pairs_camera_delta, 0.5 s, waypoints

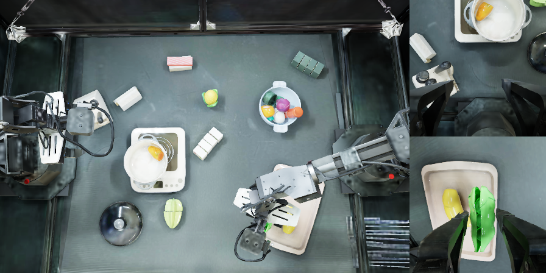R 161 206 882, 15 47 87, -90 -29 32, 33. L -288 -1 807, 35 20 92, 2 98 -22, 61. Camera 994, 0 -23 -97

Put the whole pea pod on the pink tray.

R: position x=+11 y=+15 z=+41 rotation rx=+0.3 ry=+1.1 rz=-3.5 grip=-33 | L: position x=+0 y=+0 z=+0 rotation rx=+0.1 ry=+0.0 rz=+0.1
